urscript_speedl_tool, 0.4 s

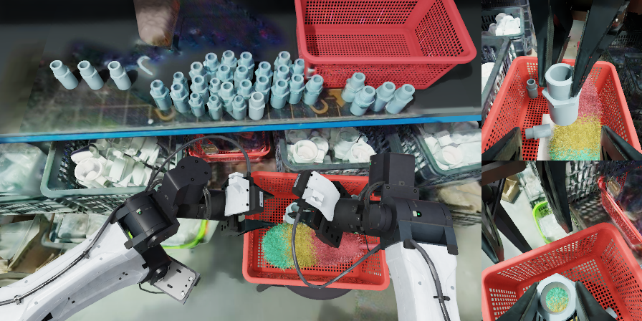R 111 561 153, -68 68 28, 40 2 92, 24. L 54 568 155, 94 34 1, 1 0 -100, 55. Camera 800, 0 91 42, 100 0 0

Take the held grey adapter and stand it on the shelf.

speedl(in_tool([-0.005, 0.003, 0.002, 0.00, -0.02, 0.02]), a=5) # right
rq_move(255) # right
speedl(in_tool([-0.008, 0.001, 0.037, 0.00, 0.00, 0.00]), a=5) # left
rq_move(110) # left
